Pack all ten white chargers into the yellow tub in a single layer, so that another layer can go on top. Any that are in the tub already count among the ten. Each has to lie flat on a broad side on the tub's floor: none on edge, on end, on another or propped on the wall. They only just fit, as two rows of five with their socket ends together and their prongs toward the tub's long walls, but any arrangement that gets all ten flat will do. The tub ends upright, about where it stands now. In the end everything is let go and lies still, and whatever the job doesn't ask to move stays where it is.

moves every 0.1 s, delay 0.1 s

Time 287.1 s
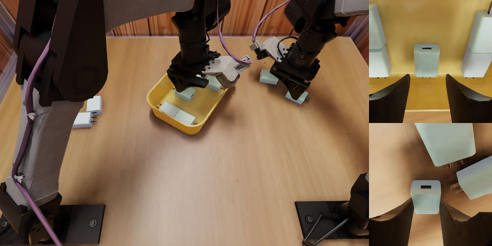C559 R576625347497600502556500583034 L502610349515598488457496410049

R497472505504500501490 L458447499501438505500
R493445509508500502490 L442462498503431505500
R474427507509500504490 L431474491501429506500
R455418505511500507490 L433475490503429505500
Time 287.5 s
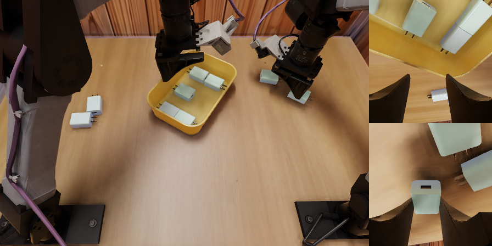C559 R575617346497600500556502583034 L485601348511599492519490402049

R437439496506500506490 L435479490504429505500
R427464489501501505490 L436484489503430505500
R422480485499502505490 L435490490503430505500
R420488484498504505490 L434493490504430505500
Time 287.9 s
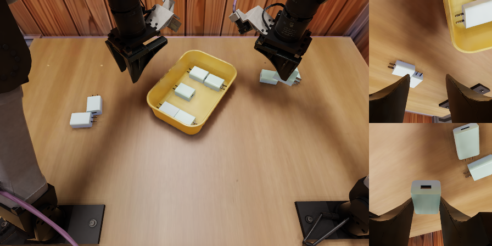C559 R552602343494600503550501587034 L463600344508600498579492439049

R421491483498505505490 L435502491505432506500
R420491483499505505490 L437510492506434506500
R420491483499505505490 L455524494503449506500
R421492482499505505490 L472533495499463506500
